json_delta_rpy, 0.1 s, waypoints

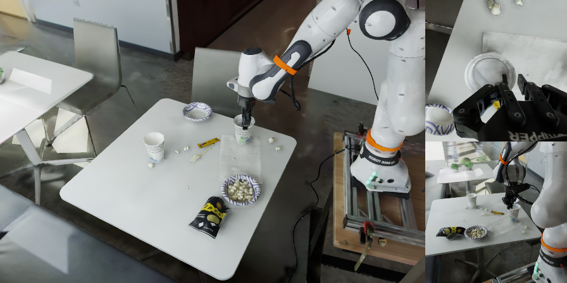R 519 -50 130, 0 0 -100, -33 94 0, 25. Camera 315 995 997, 24 -70 -67, -95 -31 0

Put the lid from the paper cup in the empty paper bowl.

{"arm": {"position": {"x": -3.5, "y": 1.3, "z": 1.6}, "rotation": {"roll": 0.2, "pitch": -0.5, "yaw": 0.0}, "grip": 0.30}}
